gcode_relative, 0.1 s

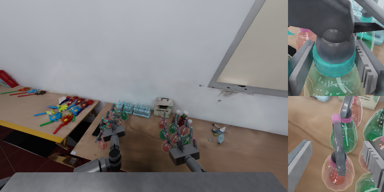R 339 -206 243, 79 18 -58, 22 -98 0, 41. L 499 247 214, 88 30 -37, 32 -95 1, 32. Base. Camera 78 0 895, 75 0 -66, 0 -100 0

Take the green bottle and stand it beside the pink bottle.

T1 G91 G1 X2.4 Y0.5 Z-2.0 A0.0 B-0.1 C0.3 S51.6
T2 G91 G1 X0.4 Y2.6 Z-4.8 A0.0 B0.1 C0.2 S0.0
